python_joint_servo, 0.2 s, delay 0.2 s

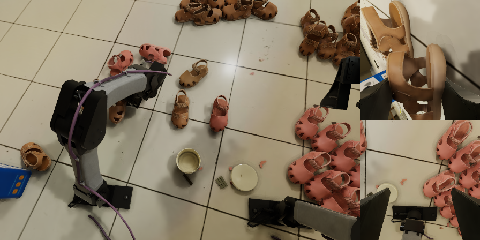R joints -10 85 109 -87 -6 -9, 273 -345 304, 47 3 -88, 2 -100 -2, 86. L joints -21 124 84 -55 -54 -10, 367 312 51, 24 78 -58, -11 -57 -81, 59. Camera 57 0 707, 34 8 -94, 9 -99 -5
right.servo_j([-0.166, 1.476, 1.907, -1.519, -0.107, -0.157])
right.gripper.move(0.086)
left.servo_j([-0.372, 2.158, 1.463, -0.966, -0.945, -0.183])
left.gripper.move(0.059)

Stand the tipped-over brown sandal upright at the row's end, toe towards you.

right.gripper.move(0.087)
left.servo_j([-0.387, 2.159, 1.477, -0.954, -0.974, -0.182])
left.gripper.move(0.076)
